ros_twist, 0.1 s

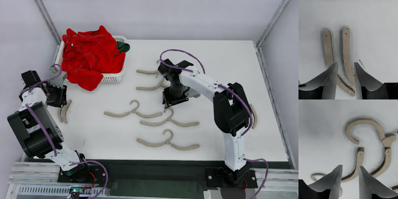R 310 -42 60, -1 0 -100, -96 -28 1, 24. L 318 445 62, 55 -14 -82, -25 -97 0, 25. Camera -156 15 947, 48 2 -87, 3 -100 -1

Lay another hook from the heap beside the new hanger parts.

right_twist: {linear: {x: 0.071, y: -0.121, z: -0.001}, angular: {x: 0.00, y: 0.00, z: 0.00}}
right_gripper: {position: 0.024}
left_twist: {linear: {x: 0.000, y: 0.000, z: 0.000}, angular: {x: 0.00, y: 0.00, z: 0.00}}
left_gripper: {position: 0.024}
